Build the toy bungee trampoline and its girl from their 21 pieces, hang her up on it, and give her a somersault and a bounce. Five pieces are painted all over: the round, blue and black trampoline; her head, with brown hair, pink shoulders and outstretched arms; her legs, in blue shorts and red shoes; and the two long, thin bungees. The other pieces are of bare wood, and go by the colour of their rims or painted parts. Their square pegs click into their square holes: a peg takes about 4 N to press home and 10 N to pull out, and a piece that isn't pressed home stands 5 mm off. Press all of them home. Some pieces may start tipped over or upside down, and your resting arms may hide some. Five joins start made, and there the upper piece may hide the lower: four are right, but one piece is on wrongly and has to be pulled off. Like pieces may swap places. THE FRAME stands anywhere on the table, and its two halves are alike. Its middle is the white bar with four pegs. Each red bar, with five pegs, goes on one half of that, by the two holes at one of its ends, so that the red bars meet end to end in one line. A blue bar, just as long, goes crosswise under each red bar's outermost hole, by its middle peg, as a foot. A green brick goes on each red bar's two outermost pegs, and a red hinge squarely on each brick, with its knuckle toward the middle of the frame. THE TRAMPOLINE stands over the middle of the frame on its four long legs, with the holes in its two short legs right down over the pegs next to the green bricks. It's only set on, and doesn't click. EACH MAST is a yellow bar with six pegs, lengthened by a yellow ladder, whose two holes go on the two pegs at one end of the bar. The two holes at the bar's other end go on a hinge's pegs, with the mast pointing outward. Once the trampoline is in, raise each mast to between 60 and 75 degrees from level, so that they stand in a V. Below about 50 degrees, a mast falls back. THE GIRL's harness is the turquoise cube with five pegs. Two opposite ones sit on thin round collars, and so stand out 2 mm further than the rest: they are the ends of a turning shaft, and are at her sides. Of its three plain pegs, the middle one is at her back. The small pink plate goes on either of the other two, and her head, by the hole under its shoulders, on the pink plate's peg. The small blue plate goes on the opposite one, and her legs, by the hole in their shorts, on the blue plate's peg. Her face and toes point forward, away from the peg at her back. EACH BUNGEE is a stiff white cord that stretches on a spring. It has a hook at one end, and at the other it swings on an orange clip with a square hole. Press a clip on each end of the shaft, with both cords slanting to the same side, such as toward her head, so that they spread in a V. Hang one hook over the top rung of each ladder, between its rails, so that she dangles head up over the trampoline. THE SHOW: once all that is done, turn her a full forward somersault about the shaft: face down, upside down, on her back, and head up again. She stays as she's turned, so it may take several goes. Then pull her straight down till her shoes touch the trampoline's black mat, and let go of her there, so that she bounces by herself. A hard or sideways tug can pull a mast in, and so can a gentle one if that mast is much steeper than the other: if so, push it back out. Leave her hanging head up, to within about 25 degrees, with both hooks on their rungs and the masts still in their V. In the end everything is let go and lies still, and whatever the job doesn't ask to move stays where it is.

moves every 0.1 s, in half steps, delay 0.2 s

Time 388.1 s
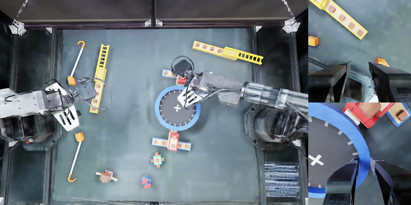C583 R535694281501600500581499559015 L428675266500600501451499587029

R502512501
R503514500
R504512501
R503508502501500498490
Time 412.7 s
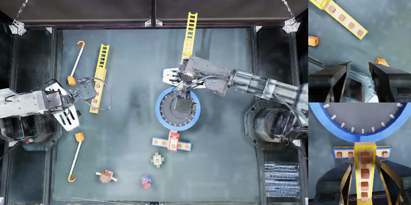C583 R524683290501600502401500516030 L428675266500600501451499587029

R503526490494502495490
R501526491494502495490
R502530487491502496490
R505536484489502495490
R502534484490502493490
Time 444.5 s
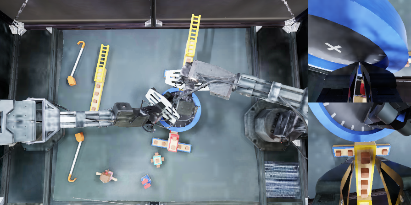C583 R526683290499600505402498518030 L521697280556575535568484429000

R493468503 L458592497494494522500
R494464505 L455592497494494522500
R492460504 L455594497494494522500
R491458506504500505490 L456592500495492521500
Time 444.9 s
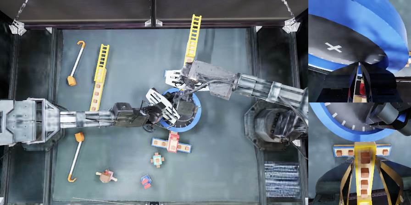C583 R526683289500600504402499519030 L521697280556575535568483428000

R490460507505498506490 L456592500496492522500
R490462507505498506490 L454594501495492524500
R487464508507498507490 L453594503495492524500
R487466508507498507490 L452596502495492524500
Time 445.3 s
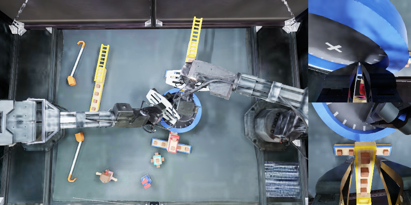C583 R527682289502600504402501519031 L522697280557575535567483428000

R487466508507498507490 L452594502495492524500
R487466508506498509490 L452594502495492524500
R487466508506498509490 L452594502495492524500
R487466508507498507490 L452594502495492524500
R489476509506500509490 L451590499491488523500
R490486507506500509490 L452584495486486519500
R493494507505500506490 L458572497490488517500
R496498505503500502490 L466560500495494516500
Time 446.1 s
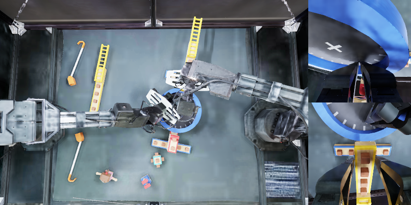C583 R527682289502600504402501519030 L521697279556575534568482429000

R498502503 L476550500498498513500
R500506503502500501490 L480542500502500511500
R500506503 L484528501501500508500
R498504503 L489518502503502507500
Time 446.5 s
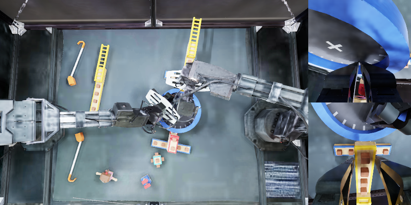C583 R527682289500600504402500519030 L521697279556576534568481429000

R498504503 L489520502503500507500
R498504503 L490518503501500506500
R498504503 L478492496501500506500
R498504503 L465468490
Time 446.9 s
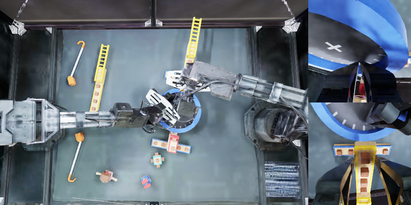C583 R527682289500600504402499519030 L521697279556576534568483428000

R498504503 L462456487
R499504504 L454454481
R499504502 L447458474
R499504502 L447464474
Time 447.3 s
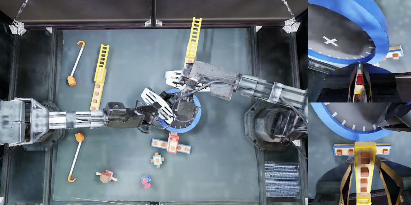C583 R527682289500600504402499519030 L517692280554576536569485429000

R499504502 L464480479
R500504503 L466492483
R500504503 L467496484
R500504503 L467498484
